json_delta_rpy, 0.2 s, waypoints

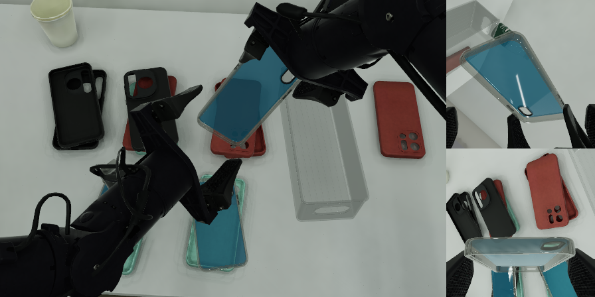R 387 -62 255, 36 40 -84, -22 -84 -50, 74. L 315 10 221, 85 -47 -25, 48 48 73, 99. Camera 20 -28 691, 50 4 -86, 8 -100 0

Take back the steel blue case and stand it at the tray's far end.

{"right": {"position": {"x": 21.1, "y": -11.2, "z": -4.1}, "rotation": {"roll": -3.5, "pitch": -3.8, "yaw": 1.2}, "grip": 0.64}, "left": {"position": {"x": -14.4, "y": 13.6, "z": -19.2}, "rotation": {"roll": 16.0, "pitch": 0.4, "yaw": -12.7}, "grip": 1.00}}
